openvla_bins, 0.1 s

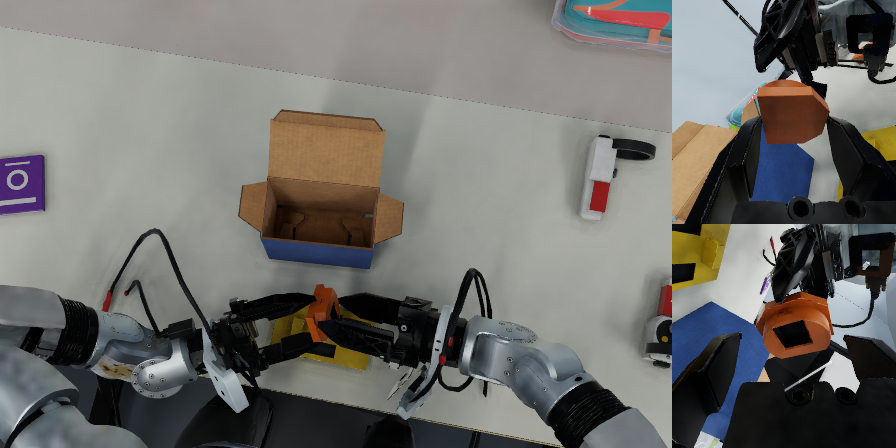R 4 94 786, -95 -20 24, -27 19 -94, 78. L -26 100 793, 96 -27 -2, 24 82 52, 44. Camera 899, 0 -25 -97

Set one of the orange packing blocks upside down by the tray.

127 128 127 128 127 128 120 128 128 128 128 128 128 101
